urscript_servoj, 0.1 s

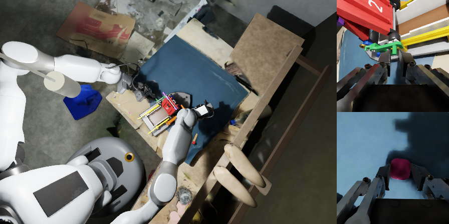R joints 3 92 -69 26 116 -16 37, 763 -60 2, 59 -11 -80, -17 -98 0, 39. L joints -12 -33 86 -83 -21 -23 11, 531 176 72, 39 -70 -60, -83 1 -56, 17. Camera 463 -40 1087, 8 11 -99, 81 -59 0
servoj([0.0555, 1.6050, -1.1972, 0.4521, 2.0290, -0.2788, 0.6494]) # right
rq_move(154) # right
servoj([-0.2110, -0.5727, 1.4963, -1.4540, -0.3651, -0.4081, 0.1866]) # left
rq_move(210) # left

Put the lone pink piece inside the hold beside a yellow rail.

rq_move(255) # right
rq_move(211) # left
